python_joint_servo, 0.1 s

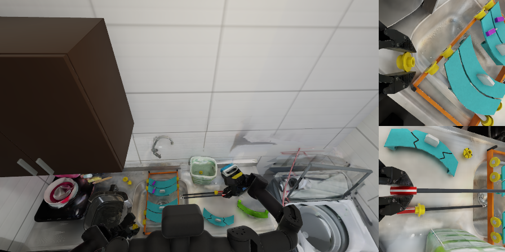R joints -44 -71 60 -94 -14 6 67, 399 -312 110, -4 43 -90, 100 8 -1, 16. L joints 86 65 38 -141 38 29 -1, 205 305 64, 39 -29 -87, -67 -74 -6, 39. Camera -107 -14 1352, 70 -3 -72, -1 -100 3
right.servo_j([-0.766, -1.237, 1.052, -1.636, -0.241, 0.099, 1.162])
right.gripper.move(0.016)
left.servo_j([1.507, 1.131, 0.665, -2.452, 0.663, 0.501, -0.022])
left.gripper.move(0.039)

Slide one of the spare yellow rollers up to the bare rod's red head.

right.gripper.move(0.000)
left.servo_j([1.649, 1.069, 0.723, -2.615, 0.418, 0.493, -0.018])
left.gripper.move(0.000)
